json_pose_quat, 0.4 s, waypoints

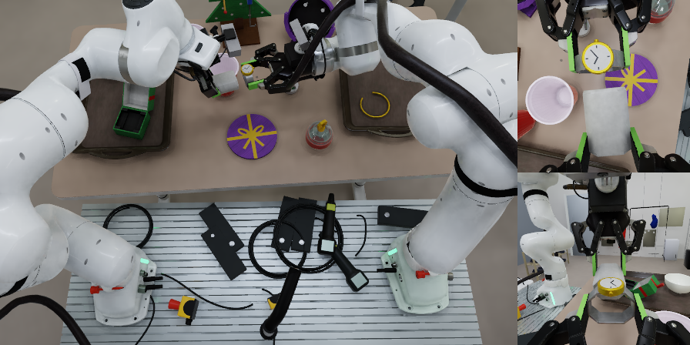R 417 28 197, -24 97 0, 97 24 0, 59. L 390 120 206, 6 -23 -97, -97 -26 0, 51. Camera -223 25 1105, 38 -1 -93, -6 -100 -1
{"right": {"position": [0.417, 0.028, 0.197], "rotation": [0.558, -0.433, -0.557, -0.436], "gripper": 0.059}, "left": {"position": [0.390, 0.120, 0.206], "rotation": [0.074, 0.788, -0.603, 0.096], "gripper": 0.051}}

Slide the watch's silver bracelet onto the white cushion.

{"right": {"position": [0.411, 0.043, 0.198], "rotation": [0.561, -0.429, -0.560, -0.433], "gripper": 0.019}, "left": {"rotation": [0.075, 0.788, -0.603, 0.095], "gripper": 0.010}}
